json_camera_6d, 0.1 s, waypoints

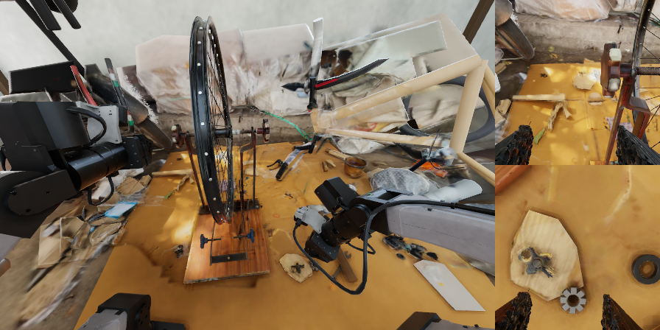R 190 243 477, -26 68 69, 64 -42 65, 48. L -275 -50 404, -6 -35 94, 100 -8 4, 57. Camera 556, -4 -85 -52
{"right": {"position": [0.190, 0.243, 0.477], "rotation": [-0.726, -0.608, 0.322, 0.636, -0.415, 0.650], "gripper": 0.048}, "left": {"position": [-0.275, -0.050, 0.404], "rotation": [-0.057, -0.935, -0.350, 0.996, -0.075, 0.040], "gripper": 0.057}}

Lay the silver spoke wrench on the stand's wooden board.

{"right": {"position": [0.195, 0.248, 0.463], "rotation": [-0.823, -0.543, 0.165, 0.454, -0.456, 0.765], "gripper": 0.047}, "left": {"position": [-0.275, -0.049, 0.405], "rotation": [-0.060, -0.934, -0.352, 0.996, -0.078, 0.037], "gripper": 0.056}}
